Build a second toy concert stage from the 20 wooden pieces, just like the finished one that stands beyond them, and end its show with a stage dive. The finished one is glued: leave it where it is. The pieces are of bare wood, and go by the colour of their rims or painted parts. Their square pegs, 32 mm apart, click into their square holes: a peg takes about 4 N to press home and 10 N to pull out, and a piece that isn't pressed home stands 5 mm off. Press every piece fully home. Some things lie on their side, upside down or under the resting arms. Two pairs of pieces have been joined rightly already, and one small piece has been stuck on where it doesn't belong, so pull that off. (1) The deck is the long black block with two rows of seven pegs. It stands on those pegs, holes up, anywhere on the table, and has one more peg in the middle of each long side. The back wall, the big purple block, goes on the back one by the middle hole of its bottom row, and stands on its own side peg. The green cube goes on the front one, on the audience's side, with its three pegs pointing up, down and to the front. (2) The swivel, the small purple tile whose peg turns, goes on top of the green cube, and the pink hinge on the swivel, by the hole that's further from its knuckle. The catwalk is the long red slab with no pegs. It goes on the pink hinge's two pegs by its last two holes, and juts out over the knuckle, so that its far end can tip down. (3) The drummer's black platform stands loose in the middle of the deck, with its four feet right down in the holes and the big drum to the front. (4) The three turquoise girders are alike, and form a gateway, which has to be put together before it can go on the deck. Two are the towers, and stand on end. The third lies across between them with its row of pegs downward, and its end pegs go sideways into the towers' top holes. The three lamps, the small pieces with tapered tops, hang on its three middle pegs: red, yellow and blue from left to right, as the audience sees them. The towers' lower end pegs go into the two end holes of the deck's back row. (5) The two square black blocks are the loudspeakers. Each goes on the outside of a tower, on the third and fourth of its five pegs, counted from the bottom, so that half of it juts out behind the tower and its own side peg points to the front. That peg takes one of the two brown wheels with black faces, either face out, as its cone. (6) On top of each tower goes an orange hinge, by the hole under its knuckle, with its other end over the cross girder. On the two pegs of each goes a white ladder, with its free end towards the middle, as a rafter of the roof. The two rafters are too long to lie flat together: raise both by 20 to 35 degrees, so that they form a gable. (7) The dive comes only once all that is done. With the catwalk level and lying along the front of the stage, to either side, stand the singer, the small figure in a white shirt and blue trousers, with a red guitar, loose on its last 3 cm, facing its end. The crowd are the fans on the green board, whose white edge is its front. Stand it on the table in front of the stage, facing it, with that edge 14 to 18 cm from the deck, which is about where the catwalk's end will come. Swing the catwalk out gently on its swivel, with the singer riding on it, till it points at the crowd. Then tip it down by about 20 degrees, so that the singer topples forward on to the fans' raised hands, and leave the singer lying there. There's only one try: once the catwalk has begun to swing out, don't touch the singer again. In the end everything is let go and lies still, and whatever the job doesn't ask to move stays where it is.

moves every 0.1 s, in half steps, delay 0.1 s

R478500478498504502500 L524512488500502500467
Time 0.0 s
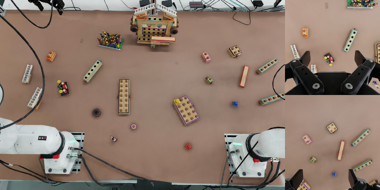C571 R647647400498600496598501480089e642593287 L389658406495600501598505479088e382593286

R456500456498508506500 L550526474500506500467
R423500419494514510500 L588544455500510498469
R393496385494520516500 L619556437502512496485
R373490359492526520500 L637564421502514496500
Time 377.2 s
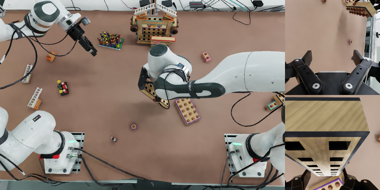C571 R518728329513598485516513598064e601605289 L427708382559565451520430431083e348614314

R468580528517468424490 L318512557522504530500
R466600528512478444490 L318510557522504530500
R466620526510486466490 L318510559520504530500
R474616528508494482490 L316510559520504528500
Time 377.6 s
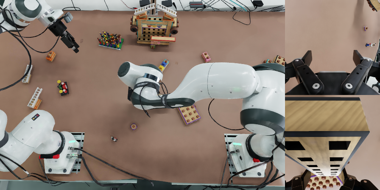C571 R515739327547588496503504600063e582622291 L397709391549578461529443423083e347611309

R488598528506496490490 L316510559520504528500
R492560528506498494490 L316510559518504526500
R492538526506498496490 L316508559516502526500
R492526524506498498490 L320508559514502524500
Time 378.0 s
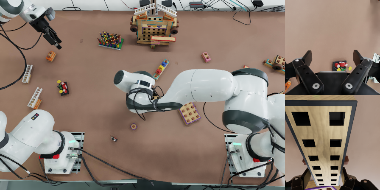C571 R515749328550586496502503600064e576631293 L371710399539587469535455418083e345611307

R492522522506498498490 L322508559514502522500
R492522520 L340512555510504518500
R492524520 L358516553508504514500
R492522516 L386520549504502512500
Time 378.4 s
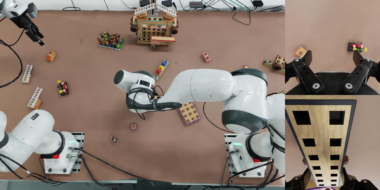C571 R515749330550586497502502600063e576632293 L346709405531592476539464415083e342613308

R492520512 L408524545504502510500
R494522506 L440524536500502508500
R498522504 L464522526498504506500
R498522502 L478520520498504506500
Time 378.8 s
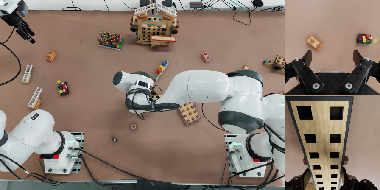C571 R514751331551586499502501600064e575634293 L337710408530593478540467414083e339616309

R500528502 L482518518498504506500
R500530502 L482516514498502508500
R500534502 L480516514498502508500
R500536502 L484516512
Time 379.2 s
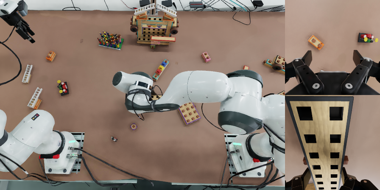C571 R514751331551586499502500600063e574634293 L336710409528593477539468414083e339617311

R500538502 L492512510
R500538502 L496508506
R500538502
R500538502
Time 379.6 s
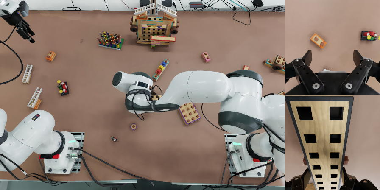C571 R514751331552586499502500600063e574634293 L334713410527593477539467414083e338619312

R500538502 L500494498
R500538502 L502494498
R500538502 L502496496
R500538502 L502496496
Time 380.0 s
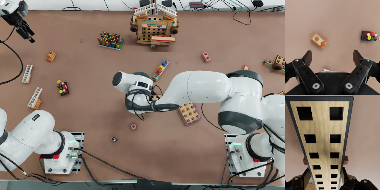C571 R514751331552586499502500600063e574634293 L334712411527593477539467414083e338619313

R500538502 L502498496
R500538502 L502498496
R500538502 L502498496
R500538502 L502498496
R500538502 L502498496
R500538502 L502498496
